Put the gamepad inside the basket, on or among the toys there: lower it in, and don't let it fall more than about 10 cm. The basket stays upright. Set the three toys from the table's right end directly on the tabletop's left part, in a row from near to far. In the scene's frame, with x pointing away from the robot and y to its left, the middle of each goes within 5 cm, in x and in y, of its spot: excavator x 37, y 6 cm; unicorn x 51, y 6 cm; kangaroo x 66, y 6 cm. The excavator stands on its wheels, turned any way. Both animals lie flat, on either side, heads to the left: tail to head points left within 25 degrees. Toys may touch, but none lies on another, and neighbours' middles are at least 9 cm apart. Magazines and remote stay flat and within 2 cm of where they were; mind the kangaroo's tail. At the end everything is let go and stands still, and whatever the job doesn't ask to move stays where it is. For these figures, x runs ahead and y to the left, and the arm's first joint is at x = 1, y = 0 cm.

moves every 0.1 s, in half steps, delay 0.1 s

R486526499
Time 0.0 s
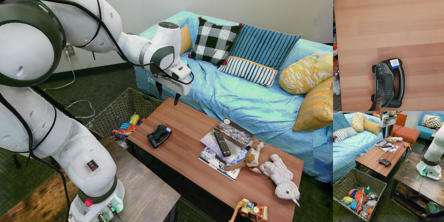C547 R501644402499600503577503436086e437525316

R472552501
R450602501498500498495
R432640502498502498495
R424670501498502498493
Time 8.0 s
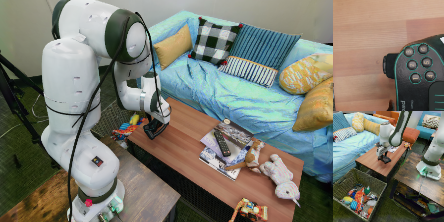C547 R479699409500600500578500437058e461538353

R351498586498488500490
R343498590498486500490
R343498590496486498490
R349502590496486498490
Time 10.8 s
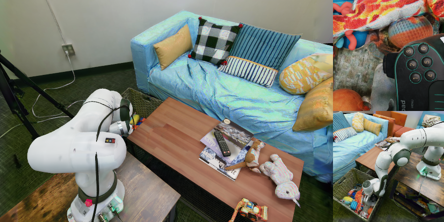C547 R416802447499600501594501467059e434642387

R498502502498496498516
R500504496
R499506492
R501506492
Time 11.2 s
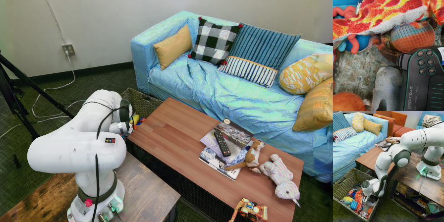C547 R415802448500600500595500469074e433643386

R501504494
hold
hold
hold
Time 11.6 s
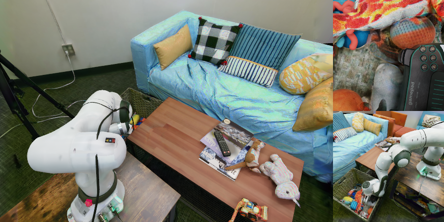C547 R415802447500600500595500469074e433641387

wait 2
R502470500
R502442500
R502390500
R504344496
R507306487
R512282477
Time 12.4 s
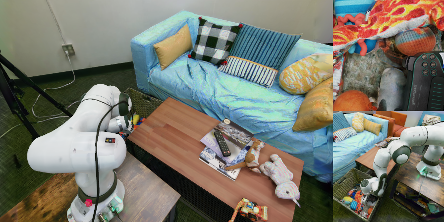C547 R414789451498600501595502470074e433629391

R515272465496504496500
R516268456496504496500
R518270450496510496500
R521274446496514496500
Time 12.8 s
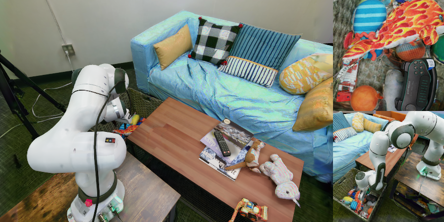C547 R414757454499600502595502470074e434598393

R525276444496524496500
R529280441494530499500
R536282436494536499500
R542284432496540500500
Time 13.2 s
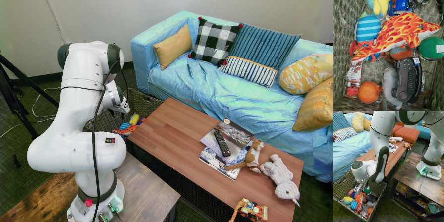C547 R416732453500600501592501460074e435575387

R561294420496542500500
R574304411496544500500
R599326395496546500500
R614344385498548498500
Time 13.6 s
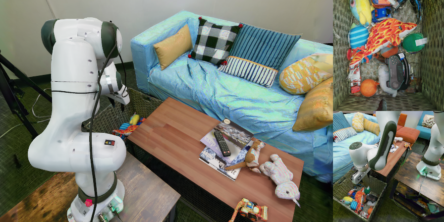C547 R425705447499600500582501443074e440553374

R633376374500546498500
R642400365500546498500
R650432360500542498505
R654454360500540498505
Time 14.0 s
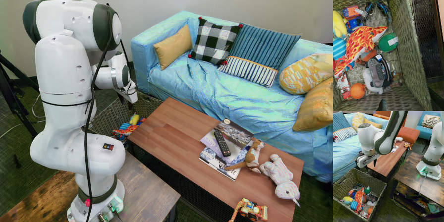C547 R445690433499600499568500427076e446539358

R656470361502536498500
R655480368504534498500
R653486372506532499500
R649488376506532499500
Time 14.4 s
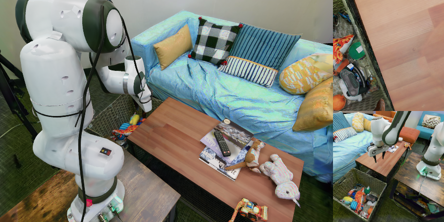C547 R469688415499600497554498416078e451533348

R648488378506532497500
R646490378506532497500
R644492379508532497500
R644492379508532497500
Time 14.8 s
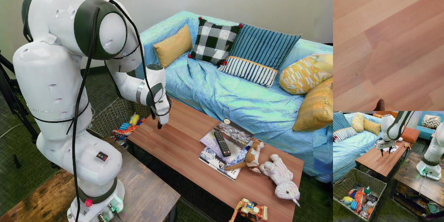C547 R492688397498600497539498408078e456532341

R644494379506532495500
R642496379506532495500
R642498379506532495500
R642502381506530495500
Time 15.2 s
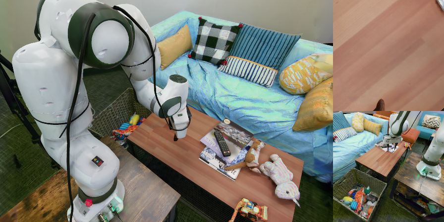C547 R513688379497600498523499403078e461531337

R646508380503530494505
R650512382501532494505
R652516382500532496500
R654520380500532496500
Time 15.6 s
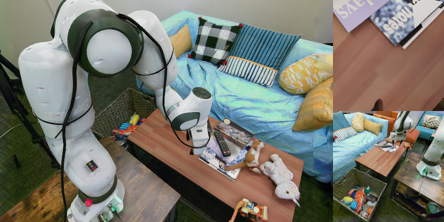C547 R534688361499600500508500400082e468533335

R653522376498532498500
R651522374498532500500
R649522372498530500500
R649524372498530500500
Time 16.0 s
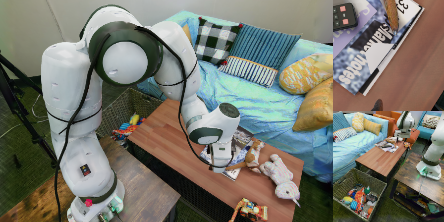C547 R555689343500600501491501400082e479538334

R649524370498532502500
R649526370498532502500
R643524375498530502500
R638524381498528500500
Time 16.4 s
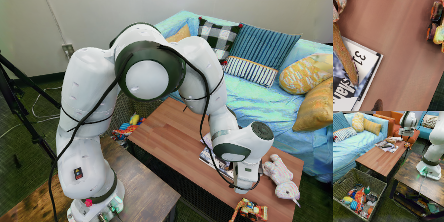C547 R576691325500600501476501403082e491546332

R608522408498522500500
R582520430498516500500
R551516459498510502500
R528510477498506502500
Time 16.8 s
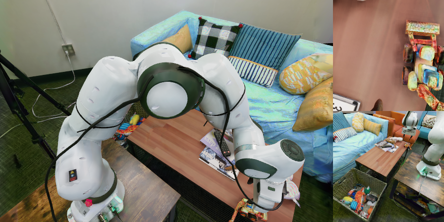C547 R589694314500600501467501406082e499553329

R515504487
R509500487
R505498488
R503498486
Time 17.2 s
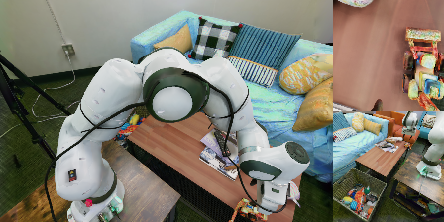C547 R590694314499600501467500405082e501555329

R503498488
R501500490
R501500494
hold
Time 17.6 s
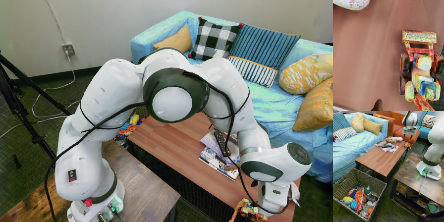C547 R591694312499600500466500406082e501555329

hold
hold
hold
R509516483
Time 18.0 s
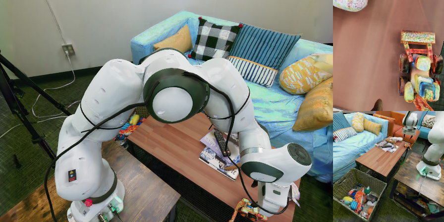C547 R591694312499600500465500406082e502556329

R519532466500502500500
R522564460
R525592462
R520604480
R520608494502496496500
